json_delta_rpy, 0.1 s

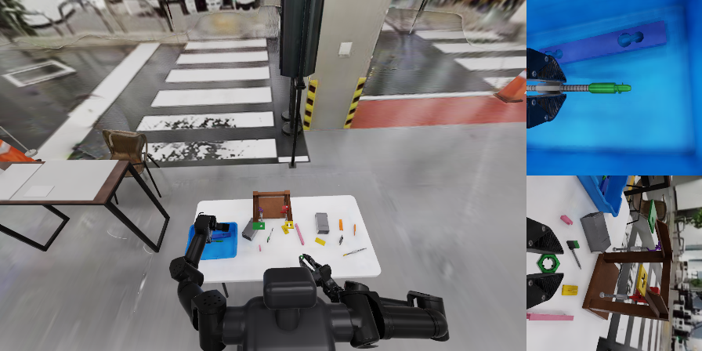R 324 -139 207, 81 47 -35, 50 -87 0, 22. L 508 424 60, -5 15 -99, -100 5 6, 13. Camera -84 47 1376, 65 1 -76, -2 -100 -3

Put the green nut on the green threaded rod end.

{"right": {"position": {"x": -1.0, "y": -0.2, "z": 1.3}, "rotation": {"roll": -0.5, "pitch": 0.1, "yaw": 0.8}, "grip": 0.00}, "left": {"position": {"x": -1.8, "y": -3.8, "z": 4.7}, "rotation": {"roll": -0.9, "pitch": -0.4, "yaw": 0.9}, "grip": 0.00}}
